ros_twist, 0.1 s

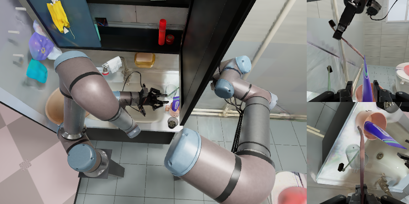R 457 -212 251, 32 54 -78, -50 79 34, 6. L 353 -82 177, 22 -92 -33, -97 -22 -3, 38. Camera -97 -14 994, 46 0 -89, 5 -100 2

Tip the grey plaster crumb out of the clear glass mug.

right_twist: {linear: {x: 0.000, y: 0.000, z: 0.000}, angular: {x: 0.00, y: 0.00, z: 0.00}}
right_gripper: {position: 0.000}
left_twist: {linear: {x: 0.202, y: -0.045, z: -0.155}, angular: {x: 0.66, y: -0.04, z: -0.64}}
left_gripper: {position: 0.026}
